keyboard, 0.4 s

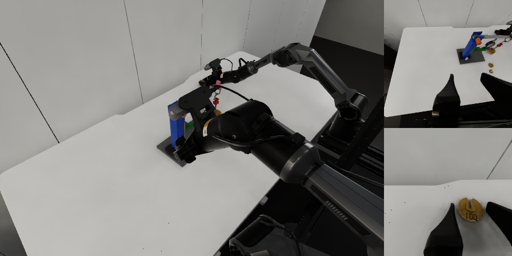R 69 669 1055, -63 49 60, 69 0 72, 62. L -3 395 363, -40 76 51, 76 -3 65, 62. Camera 686, 0 69 72, 100 0 0

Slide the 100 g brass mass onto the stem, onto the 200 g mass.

R> a2 f2 w2 x6 L> x1
